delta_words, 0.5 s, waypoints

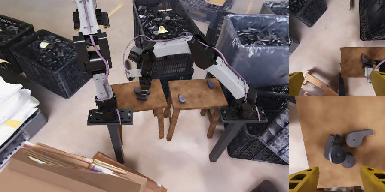R -10 826 753, -18 98 -1, -14 -1 99, 55. L -226 495 793, -10 89 44, 98 1 18, 88. Camera 1332, 0 78 63, 100 0 0

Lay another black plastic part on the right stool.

R right 8 down 38 near 2 ccw 1 tipright 1 L right 0 tipaway 0 open 1
